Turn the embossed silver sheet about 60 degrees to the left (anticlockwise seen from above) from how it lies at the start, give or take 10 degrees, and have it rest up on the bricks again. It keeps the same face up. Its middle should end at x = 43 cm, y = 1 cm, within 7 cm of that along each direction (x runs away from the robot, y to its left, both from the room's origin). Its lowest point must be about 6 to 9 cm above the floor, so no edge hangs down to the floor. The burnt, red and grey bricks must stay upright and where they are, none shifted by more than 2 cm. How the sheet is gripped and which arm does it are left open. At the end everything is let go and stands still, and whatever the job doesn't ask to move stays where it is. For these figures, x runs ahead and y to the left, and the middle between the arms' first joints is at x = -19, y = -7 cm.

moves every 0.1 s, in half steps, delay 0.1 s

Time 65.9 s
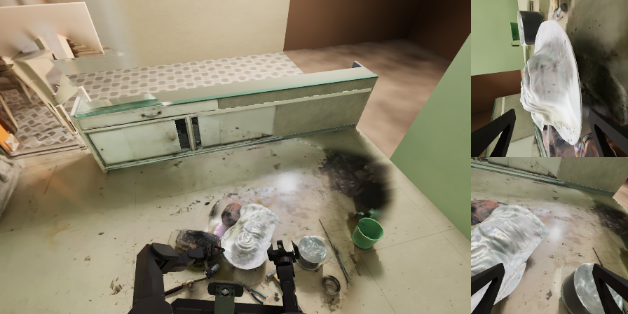C545 R564791390507537593596472503099e575786270 L488832391590535526466594490080e425747356

L530524524505494493500e532554463
L525506548507486497500
L519502526
L520504514
L520502510
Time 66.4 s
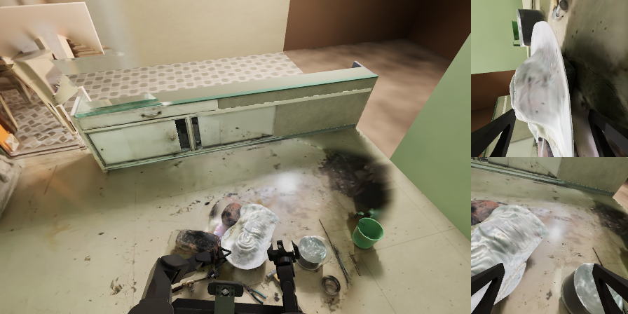C545 R564791390507537593596472503099e575786270 L497838393591530528471595491080e434759349

L518502512
L515500509e503508493
L511502508e500508492
L507502505
L509512498
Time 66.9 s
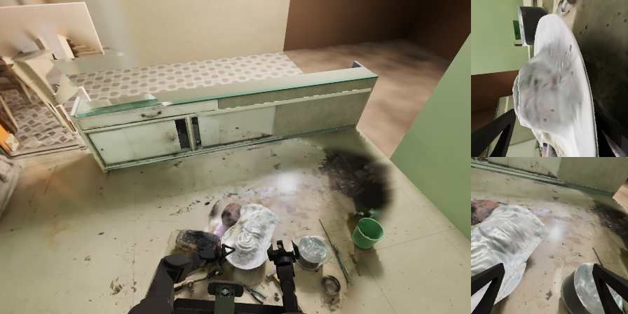C545 R564791390507537593596472503099e575786270 L501837396591530528471595492080e438759350

L511510496
L507508497
L499508496
L493508497
L493508497
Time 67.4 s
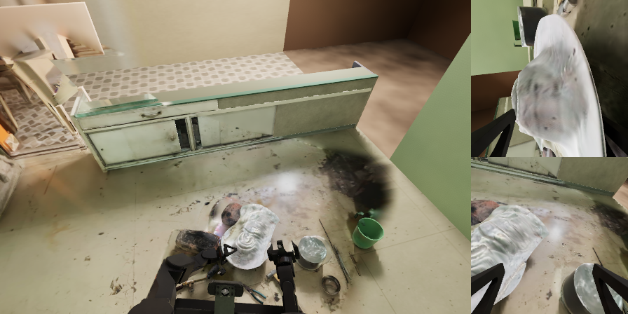C545 R564791390507537593596472503099e575786270 L504837396591530528471595492080e440760349

L493508497
L493508497
L493508497
L494506497
L496502501
hold
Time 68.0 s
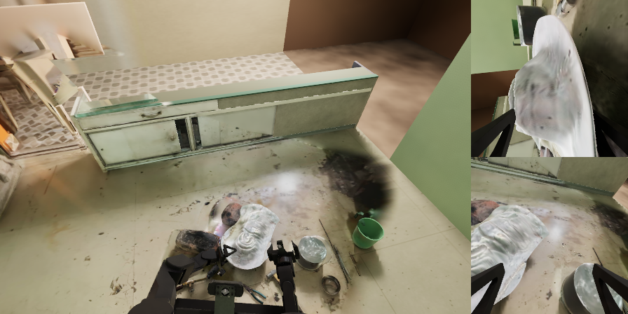C545 R564791390507537593596472503099e575786270 L503838396591530529471595491080e440761349

hold
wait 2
L496500499500500500460
L493498497500500498460
L493496497503500496460
L493494497503500494460
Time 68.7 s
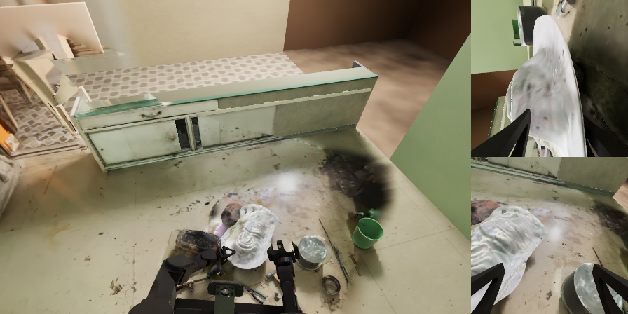C545 R564791390507537593596472503099e575786270 L504837396591529529473596492040e440761349

L488498498501500496467
L482506497498498498474
L482504497499496496474
L482504497499496496476
L484492497499498494477
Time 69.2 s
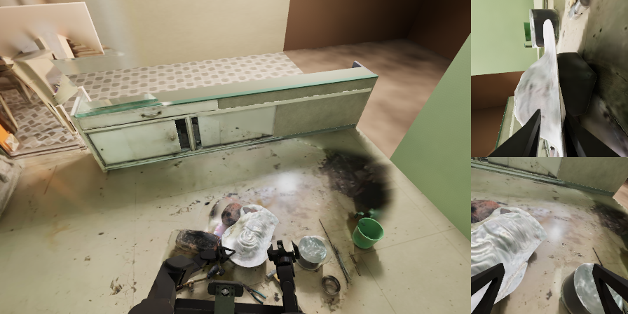C545 R564791390507537593596472503099e575786270 L504833396594521528479598496023e439761348

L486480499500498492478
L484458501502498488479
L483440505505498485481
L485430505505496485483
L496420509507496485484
